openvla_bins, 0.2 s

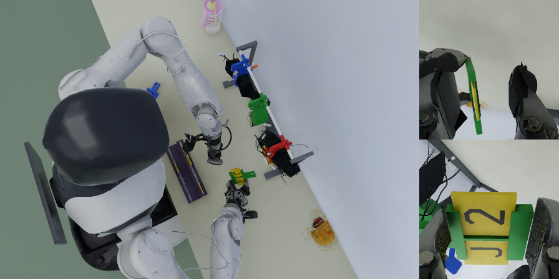R 130 183 1238, 27 -56 78, -86 22 46, 60. L 31 81 1215, 12 70 71, 25 -71 66, 34. Camera 1330, 1 -25 -97

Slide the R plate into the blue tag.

128 128 128 128 128 128 41 110 123 132 143 124 130 72
